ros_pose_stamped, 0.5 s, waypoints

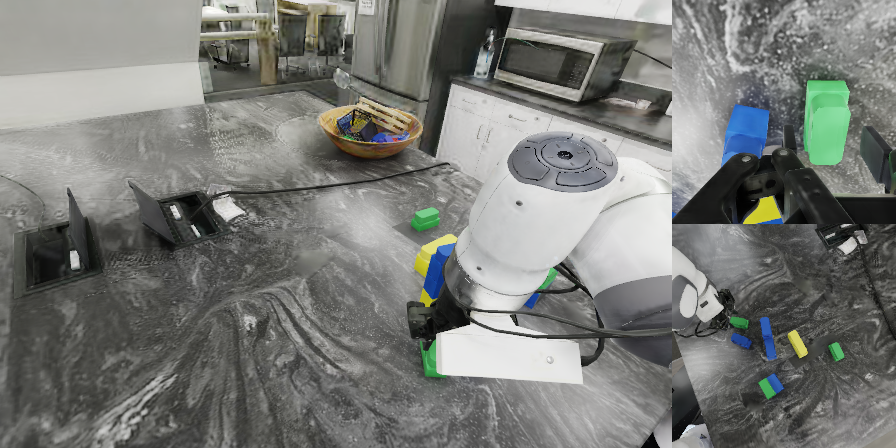R 413 198 58, 12 -22 -97, 86 50 -1, 49. Camera 379 578 497, 43 -70 -57, -83 -55 5
pose: {position: {x: 0.4131, y: 0.1979, z: 0.0583}, orientation: {x: 0.495, y: 0.860, z: -0.065, w: 0.107}}
gripper: {position: 0.0495}

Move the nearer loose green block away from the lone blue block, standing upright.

pose: {position: {x: 0.4155, y: 0.1990, z: 0.0195}, orientation: {x: 0.496, y: 0.859, z: -0.064, w: 0.109}}
gripper: {position: 0.0498}
